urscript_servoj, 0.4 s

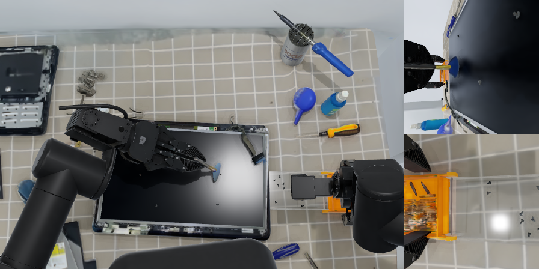R joints -35 -70 84 -130 10 67 46, 249 -334 4, -1 -14 -99, 100 -4 0, 87. L joints -8 19 -24 -95 171 -4 84, 313 -11 99, -24 -84 -48, 96 -27 -2, 8. Camera 135 -14 1109, 23 -1 -97, -3 -100 0
servoj([-0.6149, -1.2245, 1.4644, -2.2706, 0.1764, 1.1751, 0.8069]) # right
rq_move(50) # right
servoj([-0.1421, 0.3395, -0.4104, -1.6505, 2.9874, -0.0745, 1.4732]) # left
rq_move(236) # left

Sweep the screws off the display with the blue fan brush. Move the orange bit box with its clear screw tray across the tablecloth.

rq_move(102) # right
servoj([-0.1358, 0.2985, -0.5201, -1.7011, 2.9479, -0.1554, 1.3837]) # left
rq_move(255) # left
